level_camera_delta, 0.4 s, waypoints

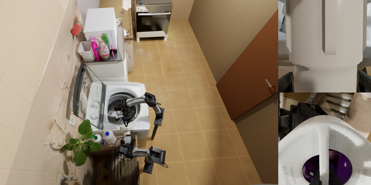R -124 1298 431, 5 53 -85, -35 80 48, 7. L -117 1372 329, -14 54 83, 99 7 11, 75. Camera 1939, 0 85 52, 100 0 0

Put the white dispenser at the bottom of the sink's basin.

R501500500500500499493 L503497501501501501465
